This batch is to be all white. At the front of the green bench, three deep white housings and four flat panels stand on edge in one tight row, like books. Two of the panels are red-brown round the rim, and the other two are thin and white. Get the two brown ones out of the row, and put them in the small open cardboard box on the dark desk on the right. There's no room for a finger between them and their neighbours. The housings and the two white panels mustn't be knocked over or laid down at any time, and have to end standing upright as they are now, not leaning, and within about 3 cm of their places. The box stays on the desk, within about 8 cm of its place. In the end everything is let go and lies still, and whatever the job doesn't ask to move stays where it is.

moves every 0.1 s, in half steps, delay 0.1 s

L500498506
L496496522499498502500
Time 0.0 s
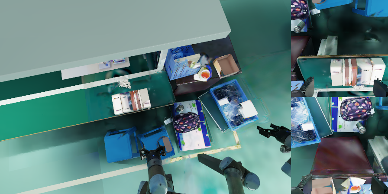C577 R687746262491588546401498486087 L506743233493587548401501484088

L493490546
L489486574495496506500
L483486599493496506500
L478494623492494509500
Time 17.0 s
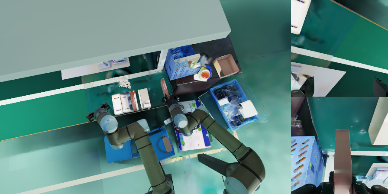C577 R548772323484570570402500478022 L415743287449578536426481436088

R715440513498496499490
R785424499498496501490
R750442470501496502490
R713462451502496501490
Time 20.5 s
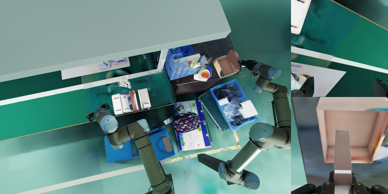C577 R702799401478573565405500468022 L415743287449578536426481436088

hold
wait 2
R499508498
R499518496
R498528494
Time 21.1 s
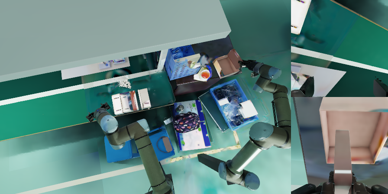C577 R702800400478573565405500468022 L415743287449578536426481436088

R496530493
R497532497
R496532501
R497532505
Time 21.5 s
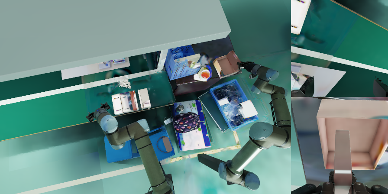C577 R701805400478573565405500468022 L415743287449578536426481436088

R495530506
R498530501505498503490
R499530496507498504490
R502530491509500503490
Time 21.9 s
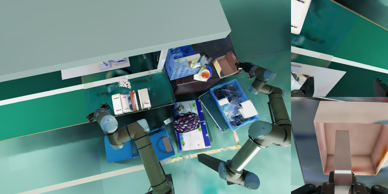C577 R701811400477571566406500467022 L415743287449578536426481436088

R502530493507502502490
R503522495
R503518497505500503490
R503518495505500503490
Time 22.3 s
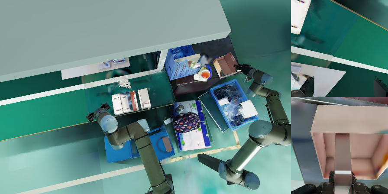C577 R701814399477568569405500468022 L415743287449578536426481436088

R503522495507500502490
R501520496
R501518498
R499516498
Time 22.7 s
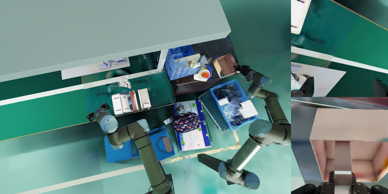C577 R701817398476566571405500468022 L415743287449578536426481436088

R502516499502500501490
R502516499
R501514498
R499512498
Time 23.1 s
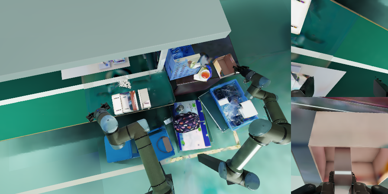C577 R701820398476565572405500468022 L415743287449578536426481436088

R499512498
R500510500
R500510500
R500508500
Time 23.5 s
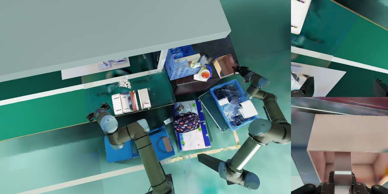C577 R701822398476565572405500468022 L415743287449578536426481436088

R500508500
R500506500
R500508500
R500508500
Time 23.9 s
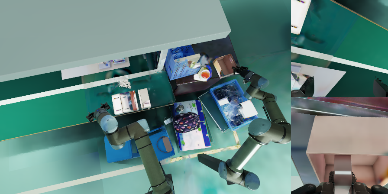C577 R701823398476565572405500468022 L415743287449578536426481436088

R500508500502500501490
R499508498
R501508498
R502508499
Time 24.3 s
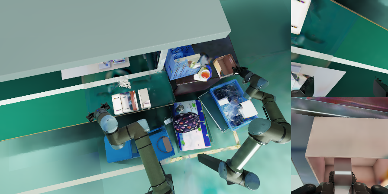C577 R701824398475564573405500467022 L415743287449578536426481436088

R502508499
R500506500
R500504500
hold
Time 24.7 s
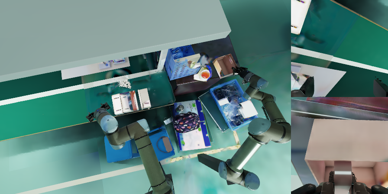C577 R701825398475564573405500468022 L415743287449578536426481436088

hold
hold
hold
R500502500500500500528
R500502500500500500528
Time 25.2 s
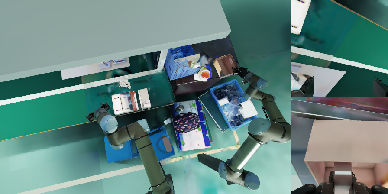C577 R701825398475564573405500468022 L415743287449578536426481436088

R500502500500500500528
R500502500500500500519
R502490493500500500507
R505480488
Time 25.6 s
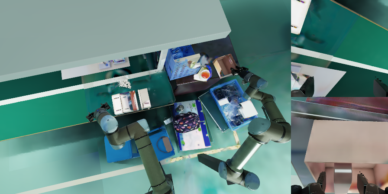C577 R701825398475564573405500468050 L415743287449578536426481436088

R508470483
R506466486
R503476489
R503476489
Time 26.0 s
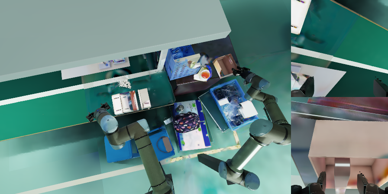C577 R702821395475564573405500468050 L415743287449578536426481436088

R506476486
R508466483
R506468486
R503478491
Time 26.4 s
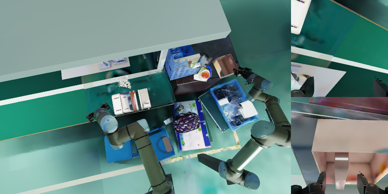C577 R703817393475564573405500468050 L415743287449578536426481436088

R503490497
R502496499
R500494500
R500494500
R500494500
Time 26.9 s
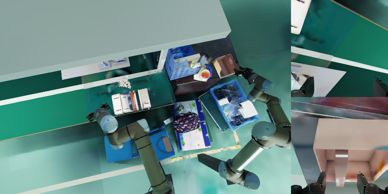C577 R704816392475564573405500468050 L415743287449578536426481436088

hold
hold
L506516519498504501500
L523560570489510497500
L551626635479518494500
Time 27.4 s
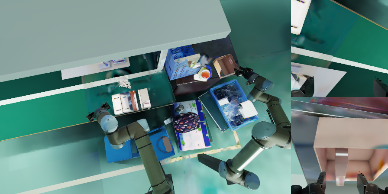C577 R704815392475564573405500468050 L416747291450579536424480438088

L582688686470526490500
L612732700464530492500
L580656630475520495500
L589662616476520497500
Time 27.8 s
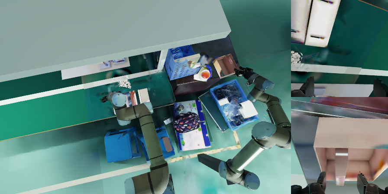C577 R704815392475564573405500468050 L433783324459587526414473456088

L597674609475522495500
L622712622471526494500
L582642572480516497500
L538564530492506500500
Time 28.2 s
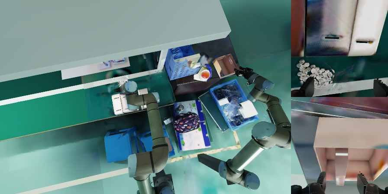C577 R704815392475564573405500468050 L450813341465592518409471471088

L511514507
hold
hold
hold
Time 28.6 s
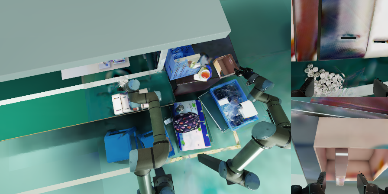C577 R704815392475564573405500468050 L451815342464592517409470472088

L500510500
L500520500
L499530498
L499534498
L500534494
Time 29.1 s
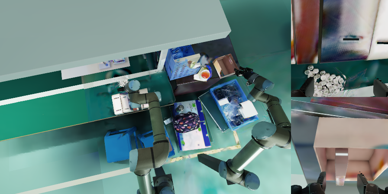C577 R704815392475564573405500468050 L451818342464592518409470471088

L500534494
L503524482
L503514476
L505504469
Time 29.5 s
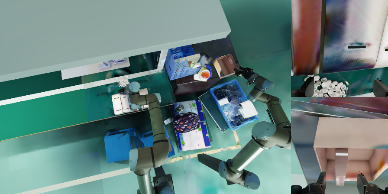C577 R704815392475564573405500468050 L451823340464592517409470472088

L506498471
L508498471
L508498471
L508498471
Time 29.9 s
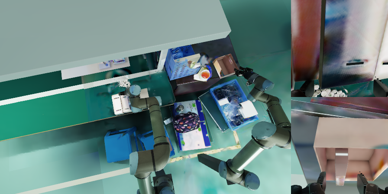C577 R704815392475564573405500468050 L453824334464592517409470472088

L507496469
L507498469
L506496471
L505498482
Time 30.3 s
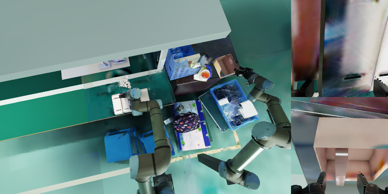C577 R704815392475564573405500468050 L454823329464592517409470472088

L504498484
L503498482
L504500478
L502488487
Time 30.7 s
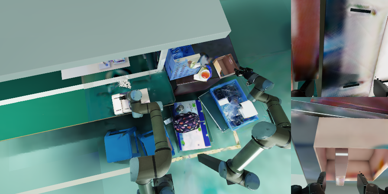C577 R704815392475564573405500468050 L454823325464592517409470472088

L501478496
L501470502
L499466504
L500466506
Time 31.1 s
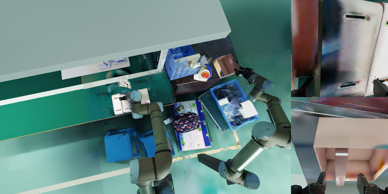C577 R704815392475564573405500468050 L454820324464592517409470472088

L500466506
L499478504
L501488502
L500496500
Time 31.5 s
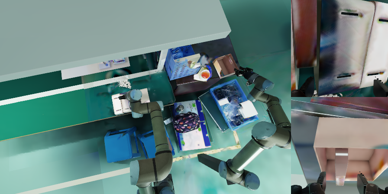C577 R704815392475564573405500468050 L454816325464592517409470472088

L500496500
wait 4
L467454487506496500500
L383346445522482504500
L289214373540466509500
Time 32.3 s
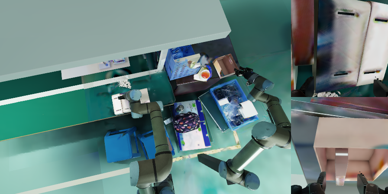C577 R704815392475564573405500468050 L451810323464591519410470469088

L337276394531472507500
L335254351536470510500
L353258327535470513500
L373288346531474512500
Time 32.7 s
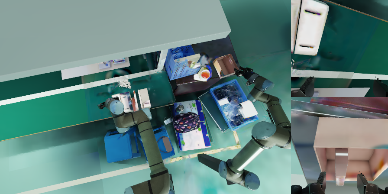C577 R704815392475564573405500468050 L419765300454583531419475446088

L439382406517486508500
L478462467505496503500
L484470474
hold
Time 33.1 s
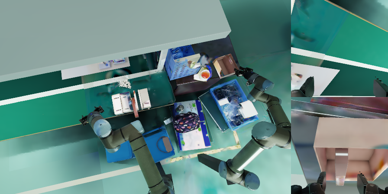C577 R704815392475564573405500468050 L406742282446577535426478436088

hold
hold
R458494492
R354476464496502499500
R229452416495504497500
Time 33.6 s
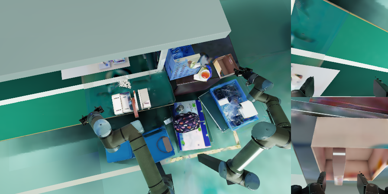C577 R699815391475564573405500468050 L406742282447577535426478436088

R289460429
R267454390500504500500
R256450351502506501500
R285456366
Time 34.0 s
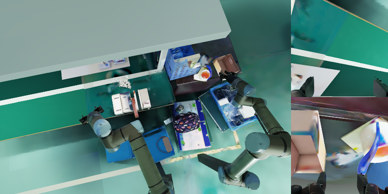C577 R647805369478566572404500471050 L406742282447577535426478436088

R348464380502504501500
R403478412502504501500
R417480424
R482494482
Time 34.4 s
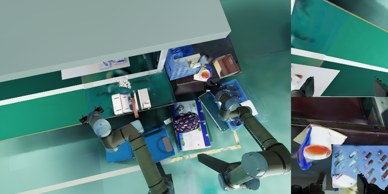C577 R625800351480564574404500473050 L406742282447577535426478436088

hold
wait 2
R486502502
R450508507496500501500
R397518510492502502500
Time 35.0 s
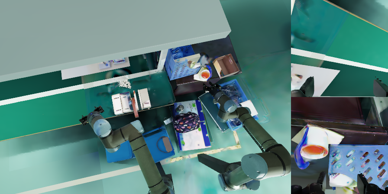C577 R622800351480564574404500473050 L406742282447577535426478436088

R338526509490502501500
R286532497490504501500
R245534476489504499500
R212538444491504498500
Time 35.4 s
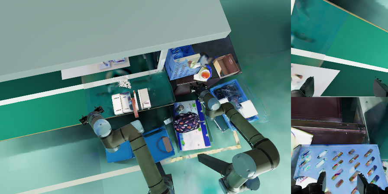C577 R593804351480568571403498475050 L406742282447577535426478436088

R191538408495504497500
R299528428
R301526405499504498500
R280526369501504498500
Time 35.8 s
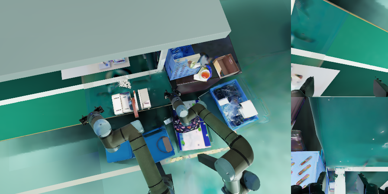C577 R546809338483570569403498478050 L406742282447577535426478436088

R300520382
R328520372504500499500
R323518346506500500500
R344516363506500500500
